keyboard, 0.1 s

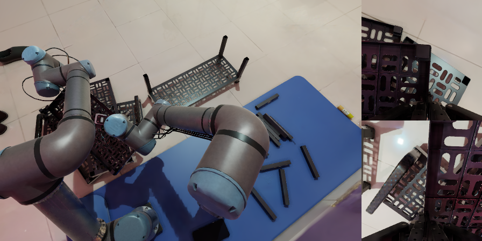R -297 848 365, -25 86 44, -63 20 -75, 3. L -526 850 559, 14 98 16, 58 -21 78, 3. Camera 1003, 0 92 40, 100 0 0

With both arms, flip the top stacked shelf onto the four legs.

R> r5 w1 i1 q1 l1 x3 L> a2 r5 s2 i1 q1 l1 x3
